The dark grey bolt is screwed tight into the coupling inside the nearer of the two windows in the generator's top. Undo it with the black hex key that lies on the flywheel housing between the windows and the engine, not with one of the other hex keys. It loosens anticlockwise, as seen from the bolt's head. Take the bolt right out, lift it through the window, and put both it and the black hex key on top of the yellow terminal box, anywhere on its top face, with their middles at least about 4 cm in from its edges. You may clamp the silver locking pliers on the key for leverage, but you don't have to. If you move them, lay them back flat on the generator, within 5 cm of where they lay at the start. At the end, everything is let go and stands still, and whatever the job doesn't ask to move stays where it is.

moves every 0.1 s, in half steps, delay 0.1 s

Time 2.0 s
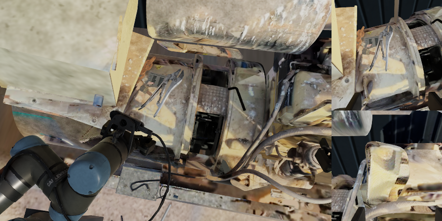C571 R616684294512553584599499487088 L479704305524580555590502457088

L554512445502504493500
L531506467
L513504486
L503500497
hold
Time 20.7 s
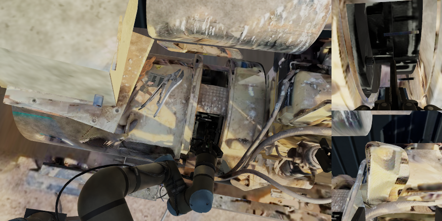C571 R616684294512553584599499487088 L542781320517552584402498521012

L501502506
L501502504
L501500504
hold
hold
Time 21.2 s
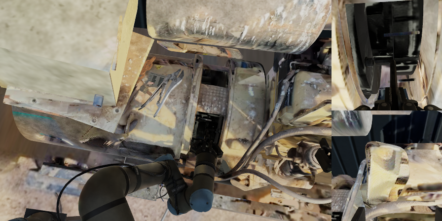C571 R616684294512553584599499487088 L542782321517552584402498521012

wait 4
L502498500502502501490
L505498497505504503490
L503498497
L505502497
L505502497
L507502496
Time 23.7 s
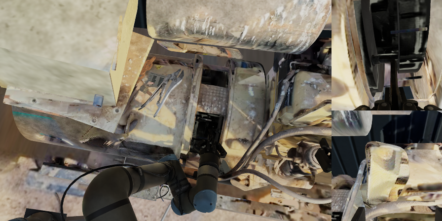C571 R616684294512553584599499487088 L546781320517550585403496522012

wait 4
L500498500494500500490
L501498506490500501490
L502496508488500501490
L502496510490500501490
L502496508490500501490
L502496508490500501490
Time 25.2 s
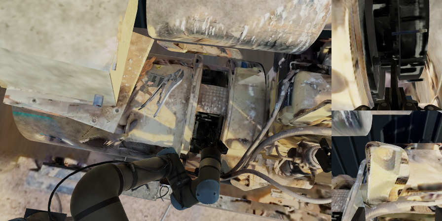C571 R616684294512553584599499487088 L547780322516561577403497523012

L500494508492500500490
L500492508492500500490
L501492510492500500490
L500492508492500500490
L501492510492500500490
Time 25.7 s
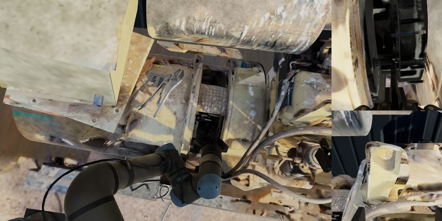C571 R616684294512553584599499487088 L547780323516566573403497523012

L501490510492498500490
L502490510492498500490
L501490510491498498490
L501490510491500498490
L501490512490500501490
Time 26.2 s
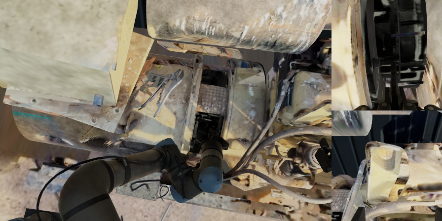C571 R616684294512553584599499487088 L547779324515572568403498523012

L503490514488500501490
L502490514486500502490
L502490514484500500490
L502490516482500501490
L503490520478500502490
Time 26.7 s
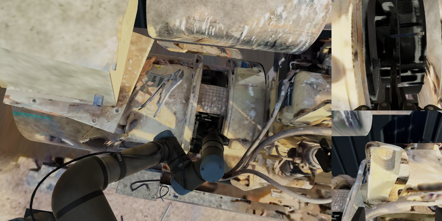C571 R616684294512553584599499487088 L547779326514578561403499523012

L504490524474500503490
L504490526470498504490
L503492518480498501490
L502496516482500501490
L502498516482500501490
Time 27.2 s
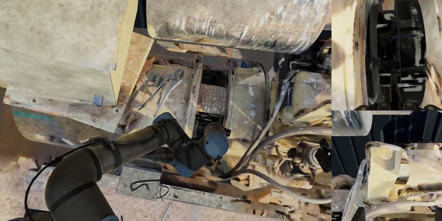C571 R616684294512553584599499487088 L548778330511589544403501523012

L503496518480500501490
L503500518482500503490
L503502518482500503490
L503504518482500503490
L502502514486500502490
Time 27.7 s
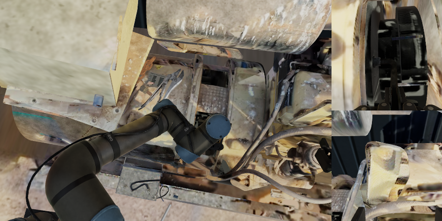C571 R616684294512553584599499487088 L548778334510594531403503523012

L501504510488500501490
L501504510488500501490
L501504510488500501490
L502504510488500501490
L502504508490500501490
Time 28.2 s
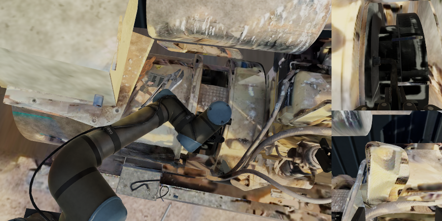C571 R616684294512553584599499487088 L548778336509598520403504522012

L501504506490500501490
L501502504494500500490
L501502504494500500490
L501502504494500501490
L501504504492500502490
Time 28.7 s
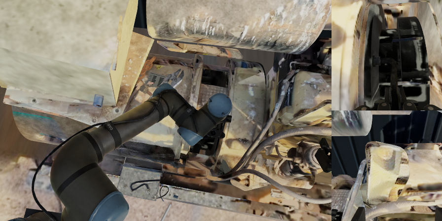C571 R616684294512553584599499487088 L549779337508599514403505522012

L501504504492500502490
L501504504492500500490
L501504506494500500490
L501504506494500500490
L501504506494500500490
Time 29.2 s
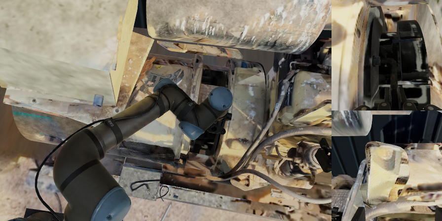C571 R616684294512553584599499487088 L549779339507599509402505522012

L501504504492500500490
L501504504492500500490
hold
hold
hold
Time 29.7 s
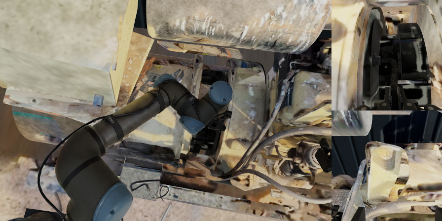C571 R616684294512553584599499487088 L549779340507600504402506521012

hold
hold
hold
L500500500
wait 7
L498500500
L496500501
L494500501
L492498500
L490498501
L490496502
L492498502
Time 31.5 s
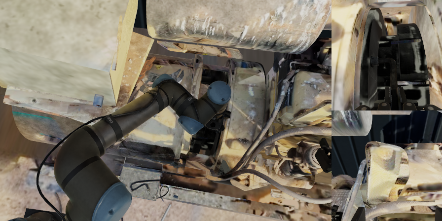C571 R616684294512553584599499487088 L548780340507600504402506521012

L492496502
L492496502
L492496502
L494498501
L494498501
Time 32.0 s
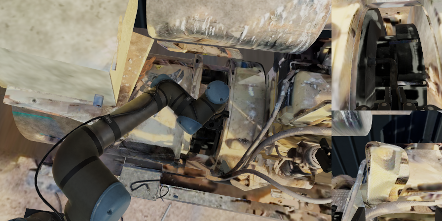C571 R616684294512553584599499487088 L546780340507600504402506521012

L493496504
L493496504
L492496502
L492496502
L492496502
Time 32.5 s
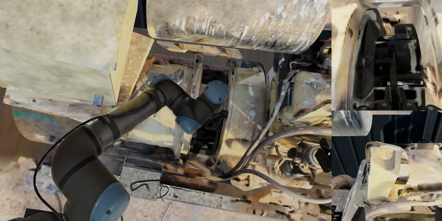C571 R616684294512553584599499487088 L545780340507600504402506521012

L495496503
L496498501
L498496500
L498496500
hold
hold
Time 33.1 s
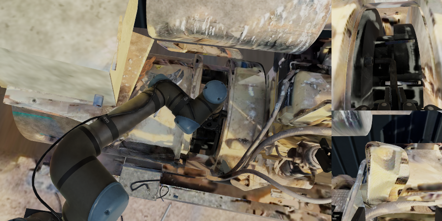C571 R616684294512553584599499487088 L545779340507600504402506521012

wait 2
L498480492514504498490
L497458486527510499490
L490422469535512499490
L486402460534512497490
L477388452534512497490
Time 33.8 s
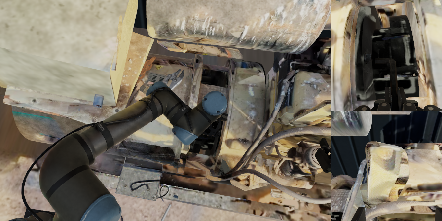C571 R616684294512553584599499487088 L543770337508598519404503527012

L474390453534514497490
L465392451534514497490
L461394452534514497490
L457396451536512497490
L455398452534512497490
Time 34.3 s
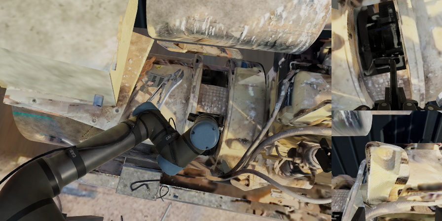C571 R616684294512553584599499487088 L535745326514589544407496537012

L448400449534512497490
L446400452534514497490
L444404450536512497490
L442404451534512497490
L463440468531536525490
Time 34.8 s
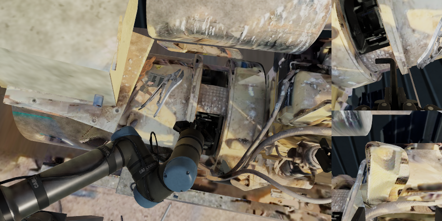C571 R616684294512553584599499487088 L524725317520575563411488543012

L484474487526562555490
L502502500526576578490
L500504500526576578490
L502500500526574576490
L502500500526576576490
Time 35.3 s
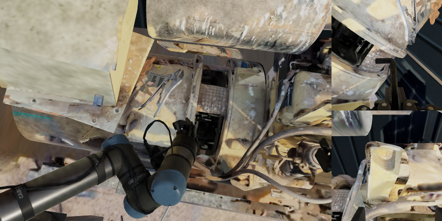C571 R616684294512553584599499487088 L519717313523568569450447568012

L502500501526574576490
L502498501526576576490
L502500500526576576490
L502502500526576578490
L500500502526574576490
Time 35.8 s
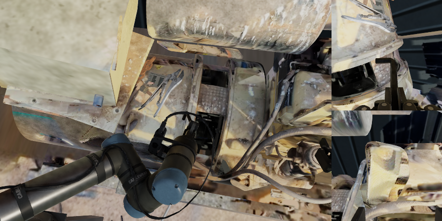C571 R616684294512553584599499487088 L520717312523569569533428561012

L500500502526574576490
L502500500526576576490
L502500500526576576490
L471466509520546555490
L441430519516518531490
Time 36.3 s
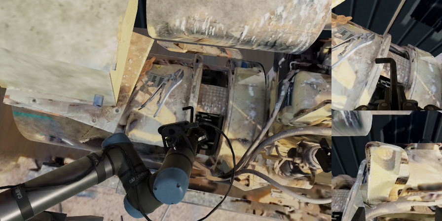C571 R616684294512553584599499487088 L519717313523568569594466503012

L414402528516498513490
L414402528516498513490
L414406526514498513490
L414406526514498515490
L414404528514498513490
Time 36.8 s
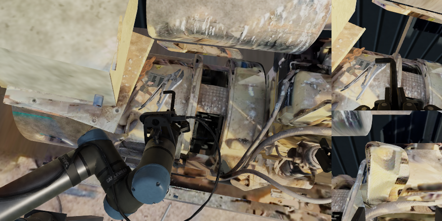C571 R616684294512553584599499487088 L501697318515563576598480497012

L416404528514498513490
L416402528514498513490
L416402526516498514490
L414402528516498514490
L414404528514498513490
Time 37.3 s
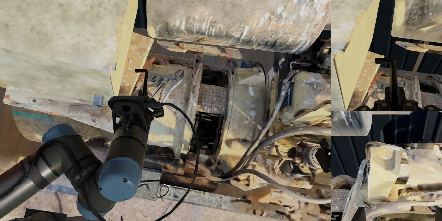C571 R616684294512553584599499487088 L481675324508555583600491497012

L414404528514498513490
L416404526514498513490
L447438518510498508490
L477472508
hold
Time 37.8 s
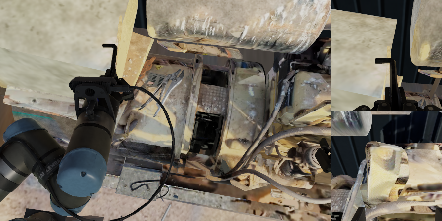C571 R616684294512553584599499487088 L464656329502547588600500497012

hold
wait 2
L492508518
L468522562498500500490
L432538614
L402544641
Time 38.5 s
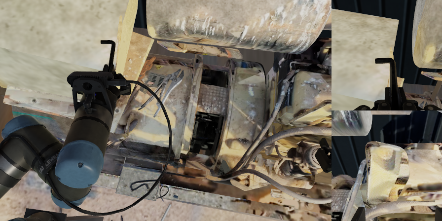C571 R616684294512553584599499487088 L461658336502547588600500498012

L395540632
L420526591
L459512543
L490504511
hold
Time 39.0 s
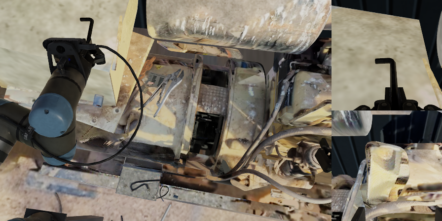C571 R616684294512553584599499487088 L444664357502548588600500498012

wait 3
L500502500
L500504500
L500504500
L500504500
L500506500
L500506500
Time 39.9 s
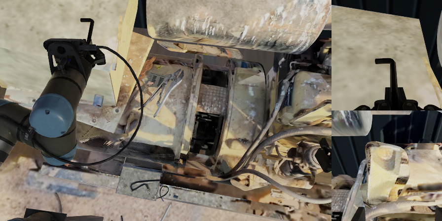C571 R616684294512553584599499487088 L444665357502548588600500498012

L500506500
L500506500
L500506500
L500506500
L500506500
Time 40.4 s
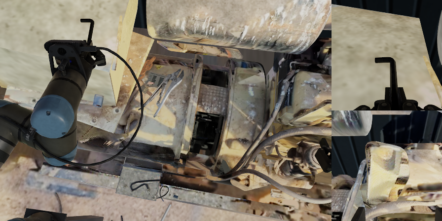C571 R616684294512553584599499487088 L444666357502547588600500498012

L500506500
L500506500
L500506500
L500506500
L500506500
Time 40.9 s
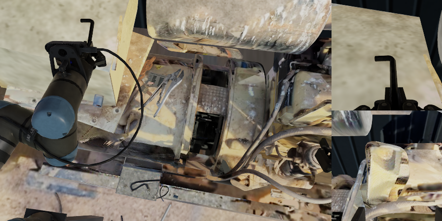C571 R616684294512553584599499487088 L444667357502547588600500498012

L500508500
L500506500
L500506500
L500506500
L500508500
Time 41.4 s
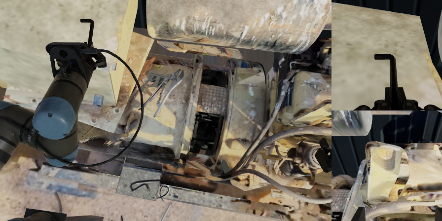C571 R616684294512553584599499487088 L444668357502547588600500498012

L500506502
L500506502
L500500500
hold
L500498500
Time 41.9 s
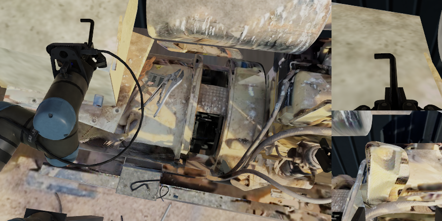C571 R616684294512553584599499487088 L444669357502547588600500498012

L500496500
hold
hold
hold
hold
L500498500502500500517
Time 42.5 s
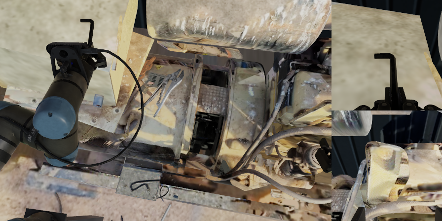C571 R616684294512553584599499487088 L444669357502548588600500498012

L500498500502500500517
L500500500502500500517
L500502500500500500508
hold
hold
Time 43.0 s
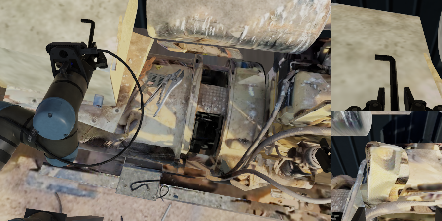C571 R616684294512553584599499487088 L444668357502547588600500498029

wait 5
L500484498
L499468496
L516450475
L532446457
L545444443
L543444444
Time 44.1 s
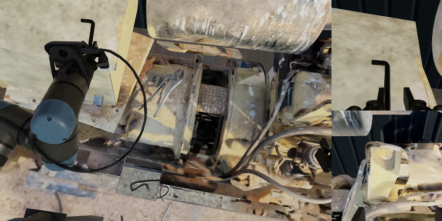C571 R616684294512553584599499487088 L448660352502547588600500498029

L545444443
L543442444
L543442444
L543442444
L528464464
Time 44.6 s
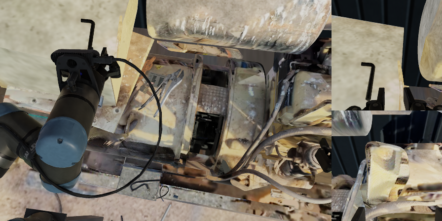C571 R616684294512553584599499487088 L458648339502547588600500498029

L513486486
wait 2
L503504503
L517512508499498494500
L534526518499496488500
L556542527497494482500
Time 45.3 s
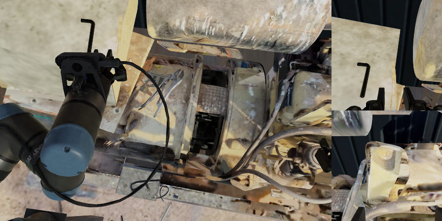C571 R616684294512553584599499487088 L462646337502547588600498499029

L572556533498494476500
L590574537496492470500
L601586538497490466500
L615606537494488462500
L622620533494488460500
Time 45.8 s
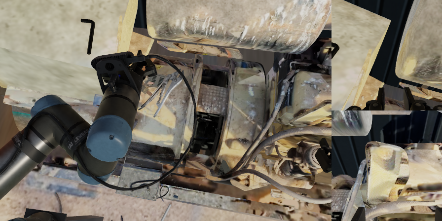C571 R616684294512553584599499487088 L481661345507548588597476505029

L628636525493488456500
L630650516493486454500
L631664506490484451500
L631674496488484452500
L624680485487484450500
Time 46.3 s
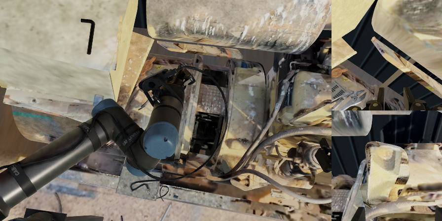C571 R616684294512553584599499487088 L510694350515549586581444518029

L617686472486484452500
L606690461484484453500
L597690451484484454500
L585686443484484454500
L571680437483484457500
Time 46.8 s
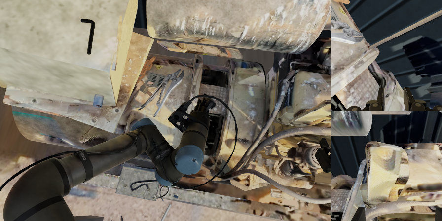C571 R616684294512553584599499487088 L533732343523551583554423533029

L557670434483484459500
L547658432482486463500
L535644435486488469500
L526628440487490472500
L517610446488490476500
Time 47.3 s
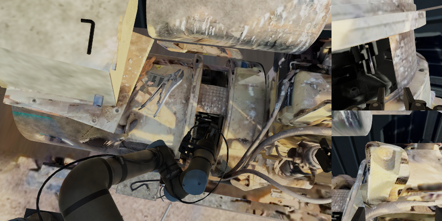C571 R616684294512553584599499487088 L546770329530553579523416548029

L511588456489492480500
L506566467492494485500
L505540478496496491500
L501518489
L501504498
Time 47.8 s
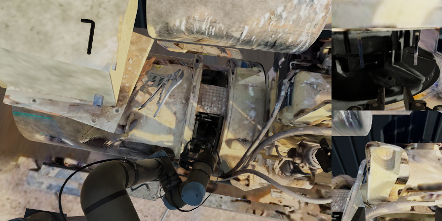C571 R616684294512553584599499487088 L548789319533554577508417555029

hold
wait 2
L504508509
L509514518
L506514517
L507514519
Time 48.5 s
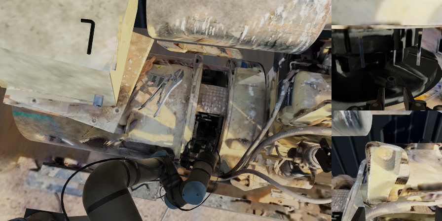C571 R616684294512553584599499487088 L549790321533555577507417556029

L507514519
L507512519
L506512517
L506512517
L507514519
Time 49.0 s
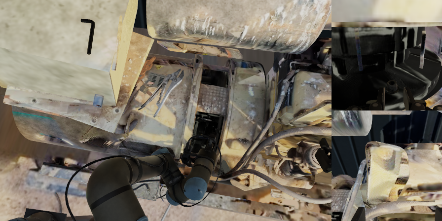C571 R616684294512553584599499487088 L551793324533555577507417556029

L506512515
L506512515
L504510516
L504510516
L503508514
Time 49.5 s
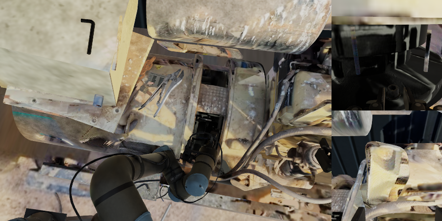C571 R616684294512553584599499487088 L552796328533554577507417556029

L505508511
L502508510
L502508510
L502506510
L504504509
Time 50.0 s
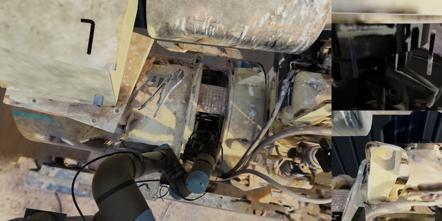C571 R616684294512553584599499487088 L553797330533555577507417556029

L502504508
L501506506
L501506506
L501504506
L501504506
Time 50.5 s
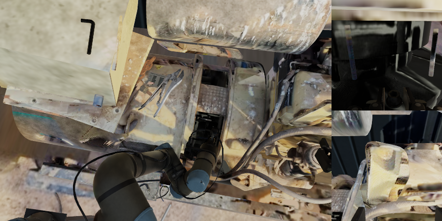C571 R616684294512553584599499487088 L554798331533555577507417556029

L501504506
L501504506
L501504506
L501504506
L501504506
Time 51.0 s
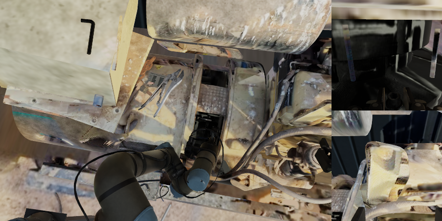C571 R616684294512553584599499487088 L554799332533554577507417556029

L501504506
L501504506
L501504506
L499504504
L499502504
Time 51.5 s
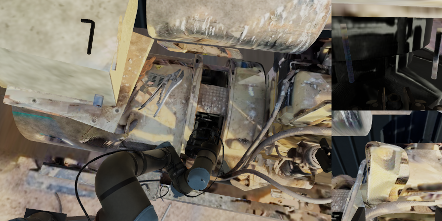C571 R616684294512553584599499487088 L555800333533555577507417556029

hold
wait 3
L500500500500500500471
L500500500500500500471
L500500500500500500473
L500500500500500500481
